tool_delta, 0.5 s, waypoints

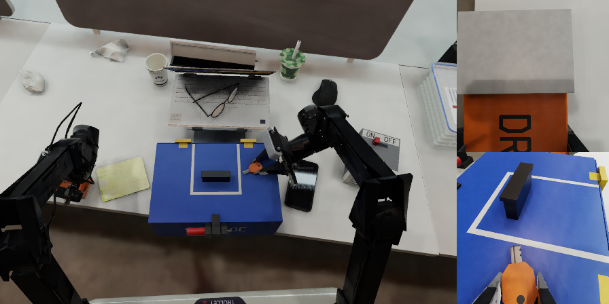R 103 711 361, -84 49 -21, -24 1 97, 28. L -414 821 354, -50 87 6, 11 0 99, 68. Camera 850, 3 87 49, 100 -4 0

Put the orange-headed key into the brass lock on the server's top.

R515497477494506512472 L500503471493500512460
